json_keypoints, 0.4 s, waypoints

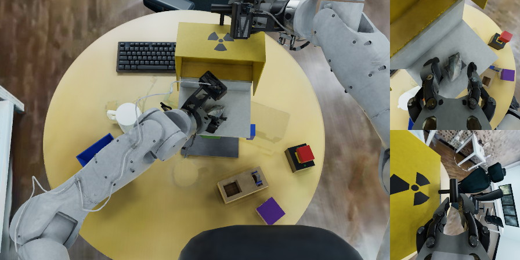R 691 -60 441, 50 74 -45, 71 -6 70, 21. L 514 -17 239, 50 -53 -68, -73 -68 0, 62. Camera 182 41 1030, 33 -1 -94, -2 -100 0
{"right": {"points": [631.1, -149.0, 494.2, 677.0, -58.8, 426.6, 705.9, -61.4, 454.9]}, "left": {"points": [454.5, 47.2, 320.7, 484.2, -44.6, 238.6, 544.0, 10.8, 238.6]}}

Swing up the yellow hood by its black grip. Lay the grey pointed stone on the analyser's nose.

{"right": {"points": [621.9, -148.9, 496.6, 676.7, -59.8, 437.1, 690.6, -61.0, 451.4]}, "left": {"points": [407.0, 83.8, 343.9, 441.5, -19.1, 278.1, 497.4, 40.2, 266.3]}}
